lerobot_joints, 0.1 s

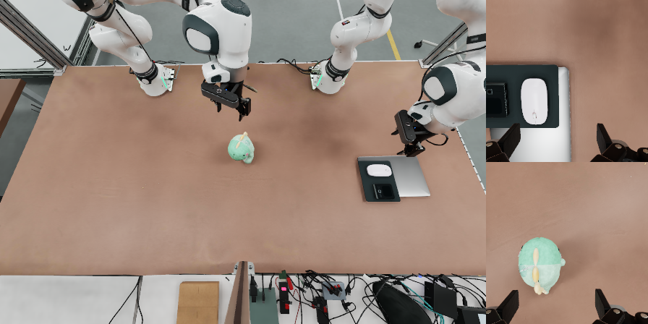R joints 17 18 43 -95 -27 107 94, 409 -36 310, 20 -12 -97, -44 -90 2, 90. L joints 16 -2 -1 -134 2 132 104, 481 667 194, -2 2 -100, -100 0 2, 89. Camera 824 28 935, -34 -2 -94, 0 100 -2
{"right_j1.pos": 17.4, "right_j2.pos": 18.3, "right_j3.pos": 43.4, "right_j4.pos": -95.0, "right_j5.pos": -27.0, "right_j6.pos": 106.7, "right_j7.pos": 93.9, "right_grip.pos": 100, "left_j1.pos": 16.1, "left_j2.pos": -2.2, "left_j3.pos": -1.4, "left_j4.pos": -133.5, "left_j5.pos": 2.0, "left_j6.pos": 131.5, "left_j7.pos": 104.0, "left_grip.pos": 99}

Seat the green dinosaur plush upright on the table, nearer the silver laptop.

{"right_j1.pos": 16.9, "right_j2.pos": 17.0, "right_j3.pos": 43.7, "right_j4.pos": -95.5, "right_j5.pos": -26.5, "right_j6.pos": 106.2, "right_j7.pos": 93.7, "right_grip.pos": 100, "left_j1.pos": 16.1, "left_j2.pos": -2.2, "left_j3.pos": -1.4, "left_j4.pos": -133.5, "left_j5.pos": 2.0, "left_j6.pos": 131.5, "left_j7.pos": 104.0, "left_grip.pos": 100}
